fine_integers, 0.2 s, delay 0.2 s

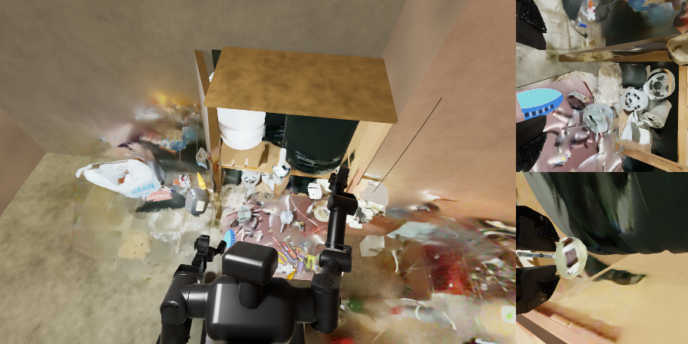R 724 -451 271, 80 -29 -53, -35 -94 0, 19. L 368 223 174, 79 -12 -59, -14 -99 1, 82. Camera -132 -21 1547, 56 2 -83, 4 -100 1
72429,-45132,27134,25698,-4608,14258,1871,36783,22278,17366,27376,-1938,13790,8240

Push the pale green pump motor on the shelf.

73005,-45330,27231,25689,-4578,14275,1854,36783,22278,17366,27376,-1938,13790,8240
